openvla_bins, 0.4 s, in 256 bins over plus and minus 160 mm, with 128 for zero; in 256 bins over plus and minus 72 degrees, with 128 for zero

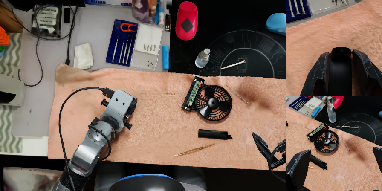R 284 69 780, -38 -61 70, 90 -41 12, 82. L -38 9 972, 41 -56 72, 86 50 -10, 27. Camera 980, 0 -17 -98

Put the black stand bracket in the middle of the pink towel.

128 128 128 128 128 128 255 129 126 114 128 128 127 0
